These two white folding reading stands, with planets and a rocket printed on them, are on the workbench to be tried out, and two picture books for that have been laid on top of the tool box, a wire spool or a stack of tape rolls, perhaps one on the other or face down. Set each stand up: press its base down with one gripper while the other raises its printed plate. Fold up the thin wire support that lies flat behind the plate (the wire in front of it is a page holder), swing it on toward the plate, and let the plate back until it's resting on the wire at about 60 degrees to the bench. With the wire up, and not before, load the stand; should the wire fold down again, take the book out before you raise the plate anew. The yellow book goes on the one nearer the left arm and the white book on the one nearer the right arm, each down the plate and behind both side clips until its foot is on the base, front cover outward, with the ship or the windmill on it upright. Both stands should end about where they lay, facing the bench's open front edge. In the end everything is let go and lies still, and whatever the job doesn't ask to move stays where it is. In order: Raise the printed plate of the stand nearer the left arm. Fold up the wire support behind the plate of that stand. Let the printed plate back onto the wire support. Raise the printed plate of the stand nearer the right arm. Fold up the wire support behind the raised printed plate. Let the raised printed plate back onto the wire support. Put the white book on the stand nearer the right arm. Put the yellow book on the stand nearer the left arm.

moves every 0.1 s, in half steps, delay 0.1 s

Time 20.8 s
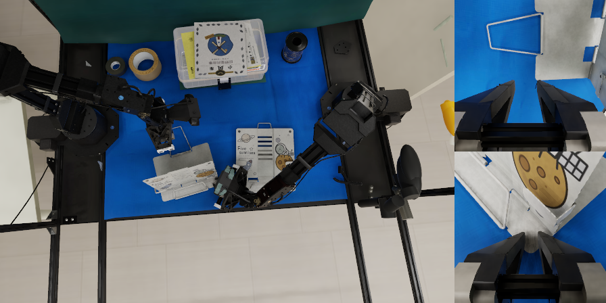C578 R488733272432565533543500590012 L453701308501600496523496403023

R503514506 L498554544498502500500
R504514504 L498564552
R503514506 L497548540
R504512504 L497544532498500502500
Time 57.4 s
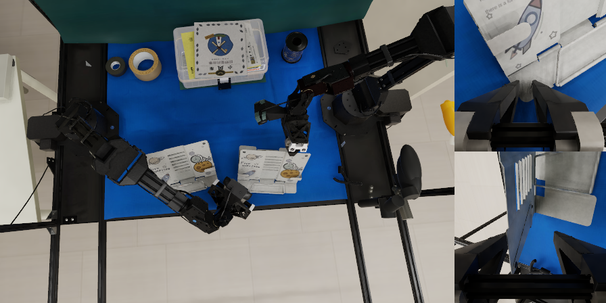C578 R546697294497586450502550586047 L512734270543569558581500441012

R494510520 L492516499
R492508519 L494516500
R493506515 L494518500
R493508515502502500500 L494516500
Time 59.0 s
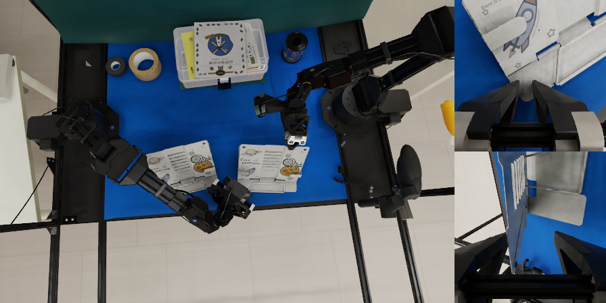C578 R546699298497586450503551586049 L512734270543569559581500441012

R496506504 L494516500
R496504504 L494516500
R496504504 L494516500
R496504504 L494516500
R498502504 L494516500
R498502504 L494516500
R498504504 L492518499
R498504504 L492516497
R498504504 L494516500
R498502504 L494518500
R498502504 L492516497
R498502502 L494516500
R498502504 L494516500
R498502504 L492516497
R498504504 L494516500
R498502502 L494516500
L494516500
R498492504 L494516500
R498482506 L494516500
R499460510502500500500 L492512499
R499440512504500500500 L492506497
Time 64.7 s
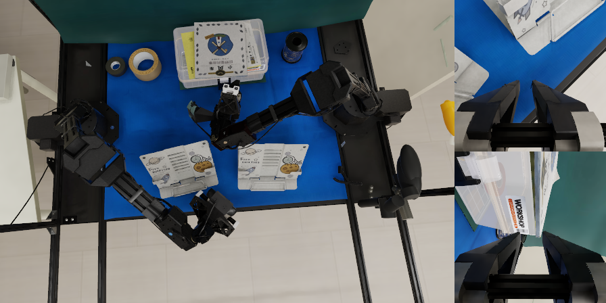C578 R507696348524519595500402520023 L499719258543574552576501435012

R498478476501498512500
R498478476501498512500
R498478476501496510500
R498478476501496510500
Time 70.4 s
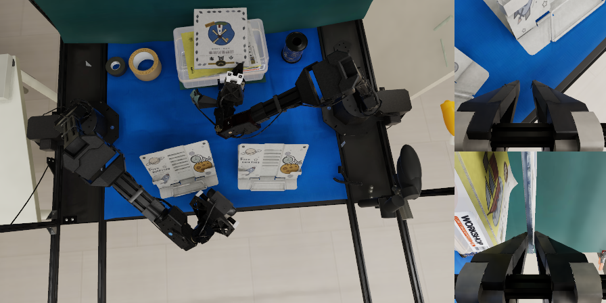C578 R510684357522499598500400499004 L499719258543574552576501435012

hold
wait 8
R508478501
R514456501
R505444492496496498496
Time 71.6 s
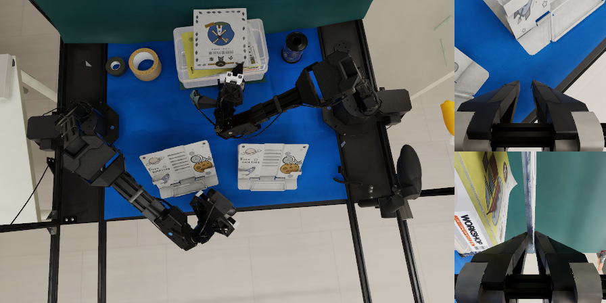C578 R510684357521499598499400499004 L499719258543574552576501435012

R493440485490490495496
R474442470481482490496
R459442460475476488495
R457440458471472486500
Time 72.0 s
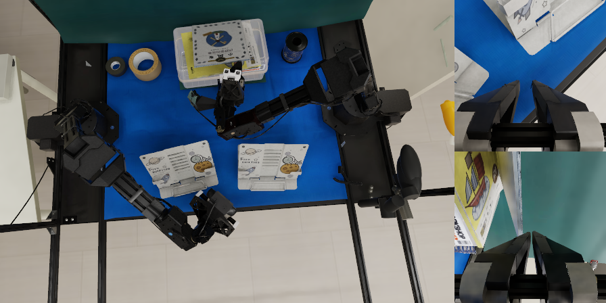C578 R506674352513506599489401507000 L499719258543574552576501435012

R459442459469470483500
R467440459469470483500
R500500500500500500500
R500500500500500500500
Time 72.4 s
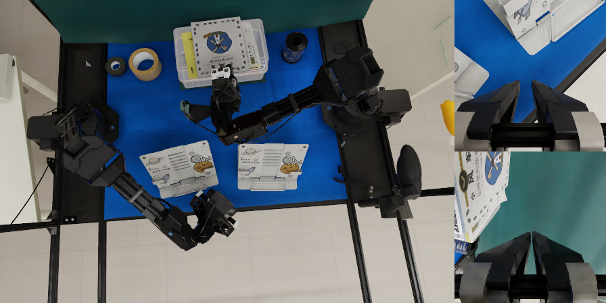C578 R500667346501517598480404517000 L499719258543574552576501435012

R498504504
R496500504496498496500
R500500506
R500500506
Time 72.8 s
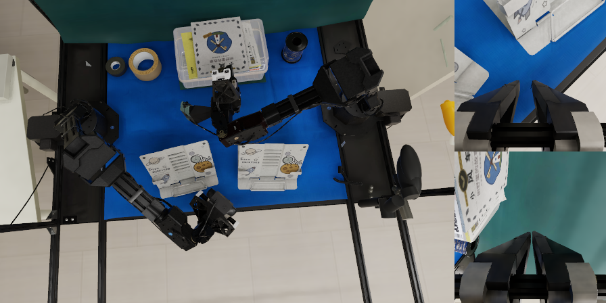C578 R500668346501517599478404516000 L499719258543574552576501435012

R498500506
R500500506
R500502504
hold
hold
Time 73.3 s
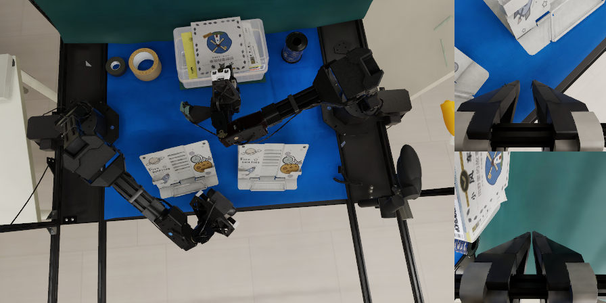C578 R500668346501517598478404517000 L499719258543574552576501435012

hold
hold
hold
hold
hold
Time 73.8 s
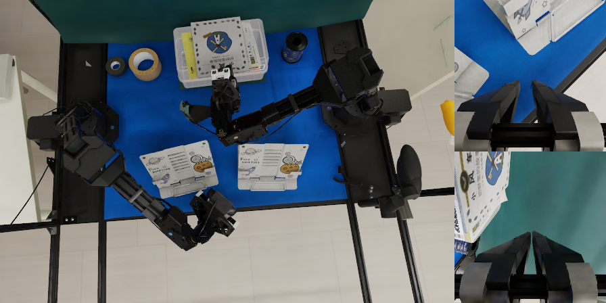C578 R500668346501518598478404518000 L499719258543574552576501435012

hold
R502512500500502502514
R504526502498506506508
R508554505497512512508
R512580505499516514500
R514584503499516512500
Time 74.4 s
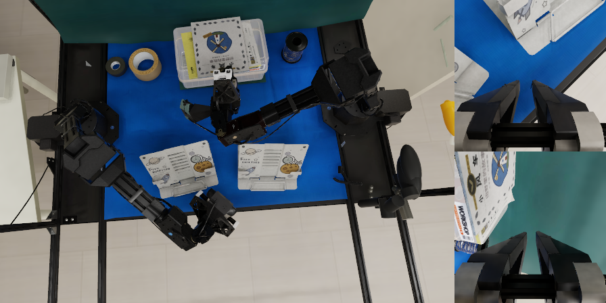C578 R501672347504520598485403520009 L499719258543574552576501435012

R516578505501516510506
R516566505501516508506
R516558505501514506500
R514548503501512506500
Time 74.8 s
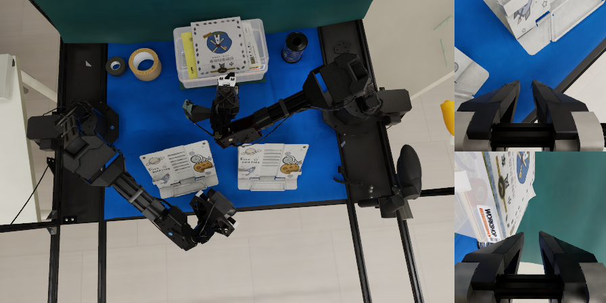C578 R503683347511521597496403522015 L499719258543574552576501435012

R512542503502510502500
R510536503502508502500
R508526503
R510524503504504500506
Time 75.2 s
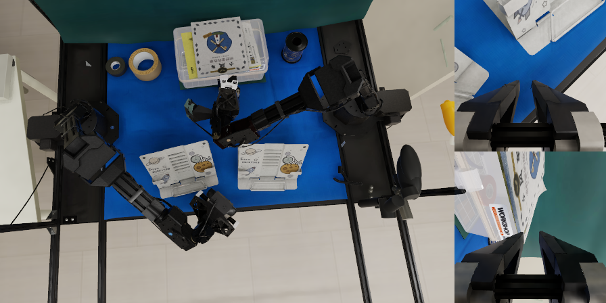C578 R504689348516522596501403522015 L499719258543574552576501435012

R510526503504506500506
R510528501502506500500
R510528503502506500500
R510526503
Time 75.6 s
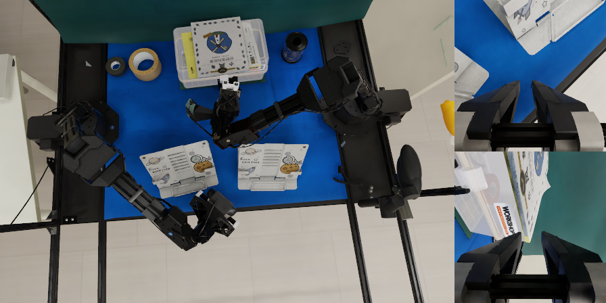C578 R505691348517522596504403522020 L499719258543574552576501435012

R508520503
R506514502
R504514500
R504514500
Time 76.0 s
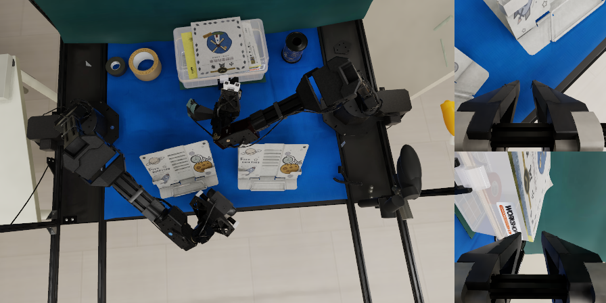C578 R506692348518522596505403522020 L499719258543574552576501435012

R504514500
R504512500
R504508500
R502504500
hold
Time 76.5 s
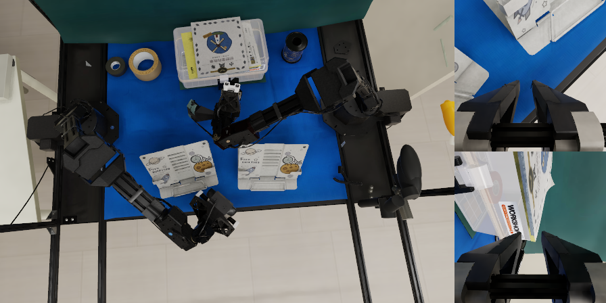C578 R506693348518521596504402521020 L499719258543574552576501435012

hold
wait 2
R504498518502502500500
R509498537
R510498551504502502500
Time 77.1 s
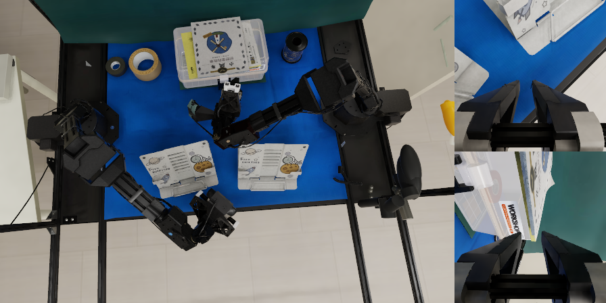C578 R507694350519520596502402520020 L499719258543574552576501435012

R509496557
R508490547
R505490535
R503488518
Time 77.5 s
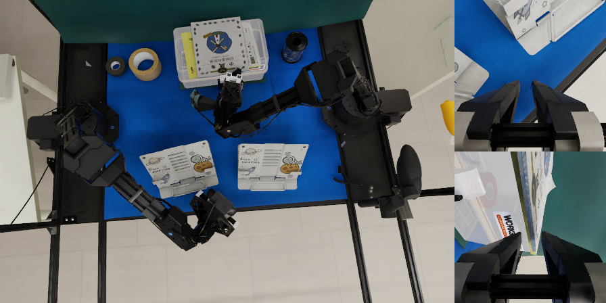C578 R509696359521519596502402518020 L499719258543574552576501435012

R499486508
R500484502
R500482502
R500488502
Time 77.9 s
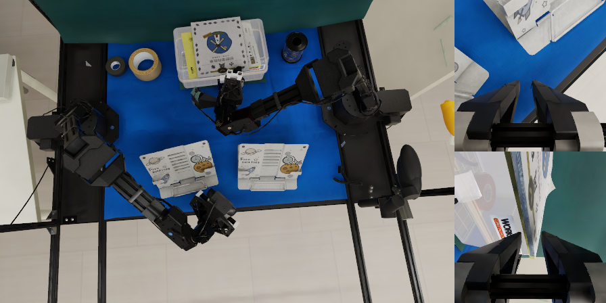C578 R509695360520519596504402519020 L499719258543574552576501435012

R500494500
hold
R500498500500500500479
R500500500500498500479
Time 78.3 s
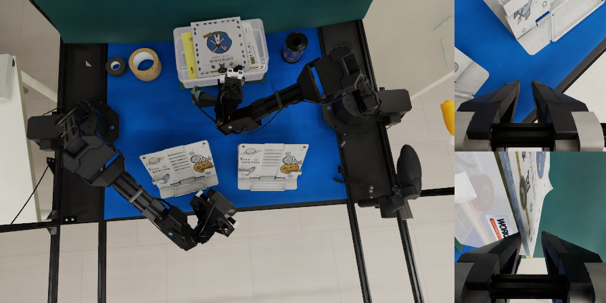C578 R509694360520519596504402519009 L499719258543574552576501435012

R500500498500498500491
R500502500500500500495
R500500500500500500495
R498500498500500500495
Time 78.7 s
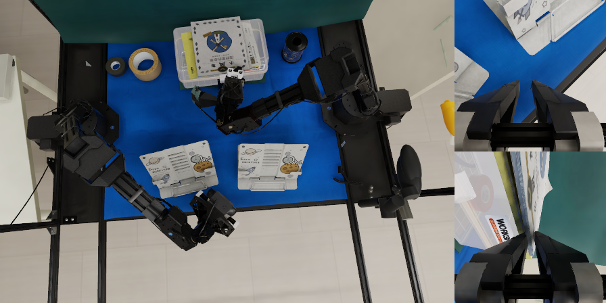C578 R509694360519519596504402519005 L499719258543574552576501435012

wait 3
R498500498
R497500490
R495502484
R497502482
R496504480
R496508482500498498514
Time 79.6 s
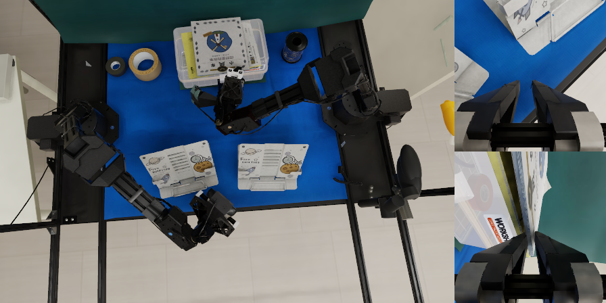C578 R509693359520520596506402519005 L499719258543574552576501435012

R497510488500498496508
R499512492
R499510492
R499510492
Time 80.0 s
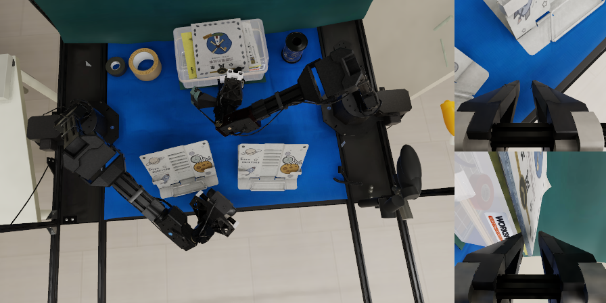C578 R509693358520520596506402519014 L499719258543574552576501435012

R497510494
R499508494500498496508
R498504496500498498508
R498502498500500500505
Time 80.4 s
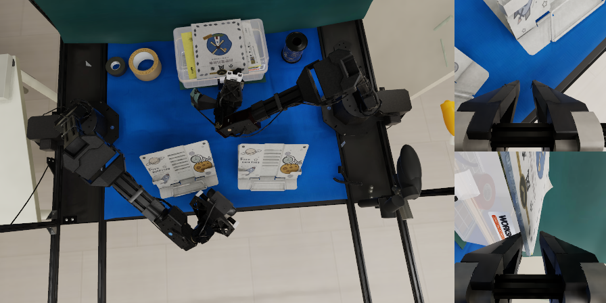C578 R508694357520519596504402519018 L499719258543574552576501435012

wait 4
R502500504
R503500510
R503500512
R503500512
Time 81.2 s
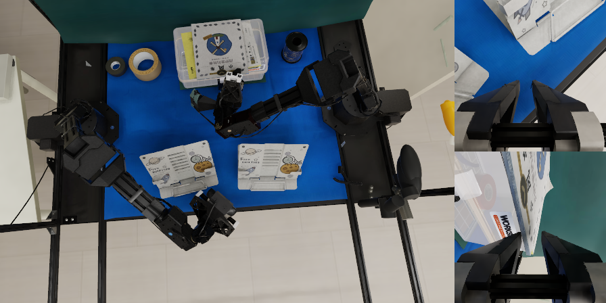C578 R508694357519520596504402519020 L499719258543574552576501435012

R505498512
R503496508500500500486
R503498506500500500486
R503496506500500500493
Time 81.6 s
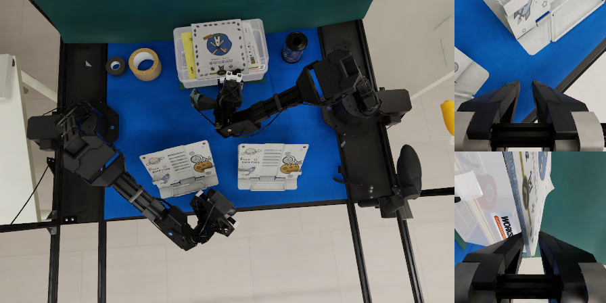C578 R508695357519520596504402519010 L499719258543574552576501435012

R503496506
R503494506
R501494506
R502494504500502502493
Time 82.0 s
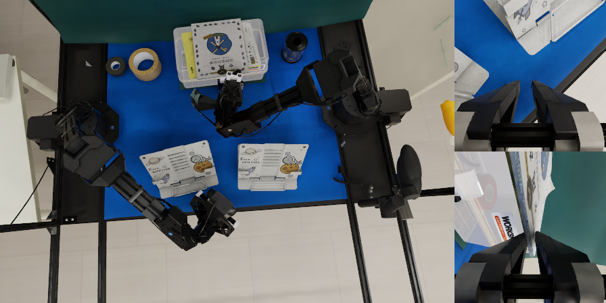C578 R508695358519519596503402519007 L499719258543574552576501435012

R502494502500500502493
R500494500500500502494
hold
hold
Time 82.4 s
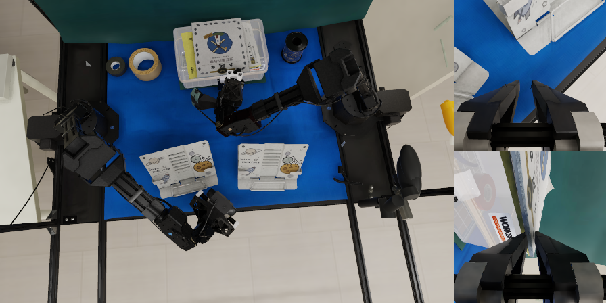C578 R509694358519520596504402519006 L499719258543574552576501435012

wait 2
R500492500506500499495
R500482500510500499495
R500464500522500496495
R500448498531500493495
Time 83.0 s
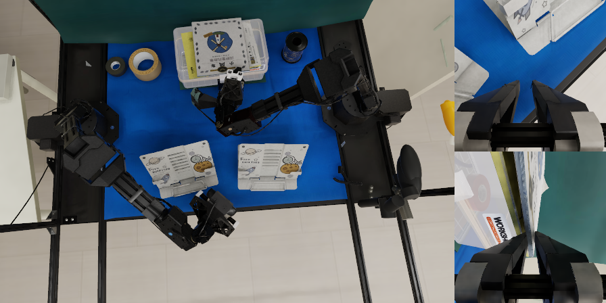C578 R509691359520514597503401514005 L499719258543574552576501435012

R498452496529500494496
R499464494522500496496
R497484494514500497496
R495496494508498499496
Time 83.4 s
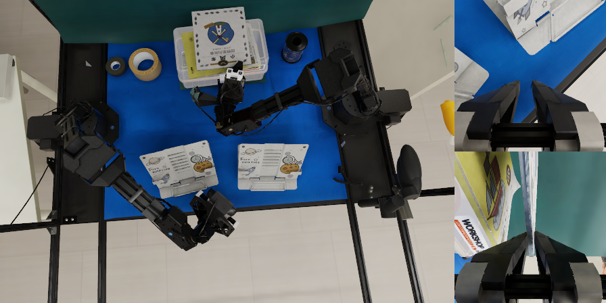C578 R509684359521500598500400500005 L499719257543574552576501435012

R495502494
R495504494
R495506494
R494506496
R494506496
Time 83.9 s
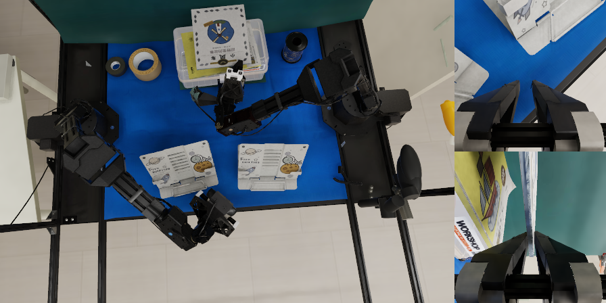C578 R509683359520499598500400499004 L499719257543574552576501435012

R496504496
R498504496
R498502496
R498502496
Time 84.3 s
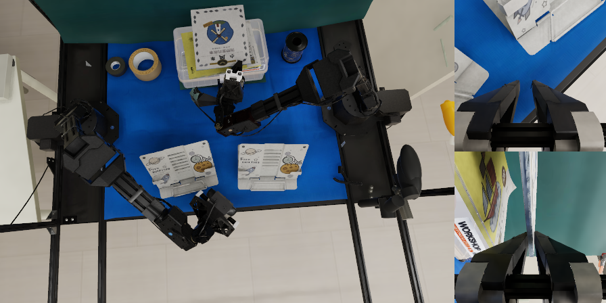C578 R509684359520499598500400499004 L499719257543574552576501435012

hold
hold
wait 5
R492488497496496498496
R484472497492494497496
